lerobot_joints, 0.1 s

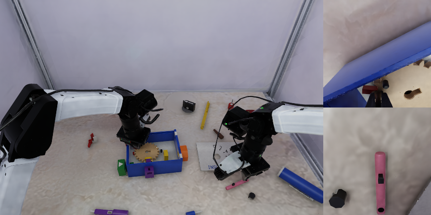R joints 35 91 58 -57 1 -76, 213 -246 70, 0 0 -100, 93 37 0, 31. L joints -43 124 98 -55 -4 -23, 341 102 55, 15 -6 -99, -34 -94 0, 6. Camera -169 10 665, 77 0 -64, 0 -100 0
{"right_j1.pos": 34.6, "right_j2.pos": 90.6, "right_j3.pos": 58.0, "right_j4.pos": -56.9, "right_j5.pos": 0.5, "right_j6.pos": -76.2, "right_grip.pos": 33, "left_j1.pos": -43.2, "left_j2.pos": 124.1, "left_j3.pos": 98.1, "left_j4.pos": -55.1, "left_j5.pos": -4.0, "left_j6.pos": -22.5, "left_grip.pos": 6}

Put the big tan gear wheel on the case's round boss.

{"right_j1.pos": 34.6, "right_j2.pos": 90.6, "right_j3.pos": 58.0, "right_j4.pos": -56.9, "right_j5.pos": 0.5, "right_j6.pos": -76.2, "right_grip.pos": 32, "left_j1.pos": -44.3, "left_j2.pos": 123.0, "left_j3.pos": 95.9, "left_j4.pos": -53.5, "left_j5.pos": -4.4, "left_j6.pos": -23.4, "left_grip.pos": 0}
